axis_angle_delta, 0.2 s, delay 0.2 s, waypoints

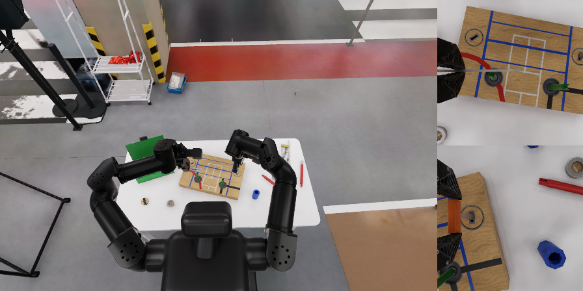R 519 -164 113, -1 -2 -100, -87 49 0, 50. L 485 125 194, 11 -17 -98, -99 9 -13, 3. Camera -108 -42 1327, 55 -1 -84, -2 -100 -1

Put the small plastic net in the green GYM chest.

right position: -0.1 0.0 -0.2; rotation: 0.00 0.03 -1.00 8.8; gripper: 0.7
left position: 0.8 5.2 -0.4; rotation: 0.20 -0.62 0.76 2.4; gripper: 0.0
